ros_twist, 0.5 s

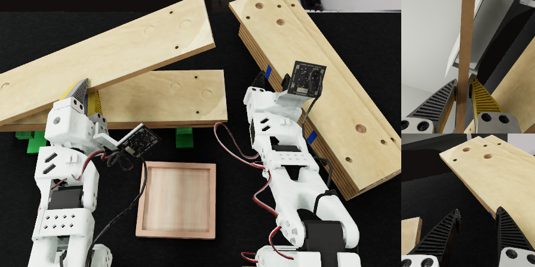R 293 -130 120, 94 -1 -33, -6 -99 -15, 27. L 236 130 166, 99 7 -9, -6 -38 -92, 8. Camera -13 -6 573, 43 -3 -90, 0 -100 3

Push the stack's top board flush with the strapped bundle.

right_twist: {linear: {x: 0.000, y: 0.000, z: 0.000}, angular: {x: 0.00, y: 0.00, z: 0.00}}
right_gripper: {position: 0.025}
left_twist: {linear: {x: 0.000, y: 0.000, z: -0.001}, angular: {x: 0.00, y: -0.05, z: 0.00}}
left_gripper: {position: 0.000}
